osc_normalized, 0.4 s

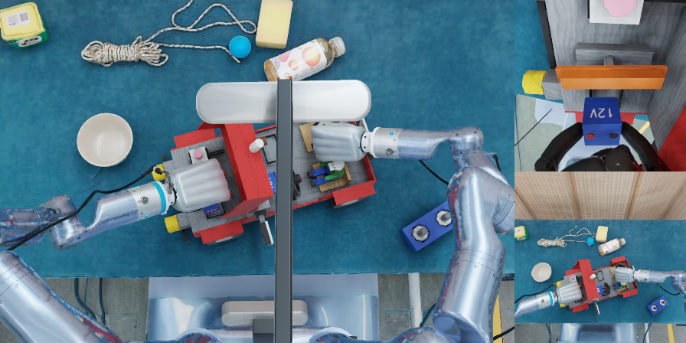R 450 -143 74, 21 -16 -96, -18 96 -20, 6, tips -26 101 103, -49 107 128, -53 87 95, -55 85 65, -70 83 53. L 292 109 135, -33 -11 -94, 32 -95 0, 31, tips 21 99 116, 45 121 138, 38 76 82, 48 75 63, 62 70 51. Camera 49 14 1346, 25 0 -97, 0 -100 0

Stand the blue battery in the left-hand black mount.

[0.000, 0.000, 0.000, 0.000, 0.000, 0.000, 1.00, 0.000, 0.000, 0.000, 0.000, 0.000, 0.000, 0.000, 0.000, 0.000, 0.000, 0.000, 0.000, 0.000, 0.000, 0.000, 0.000, -0.034, -0.069, 0.001, -0.001, -0.032, 1.00, 0.000, 0.000, 0.000, 0.000, 0.000, 0.000, 0.000, 0.000, 0.000, 0.000, 0.000, 0.000, 0.000, 0.000, 0.000]
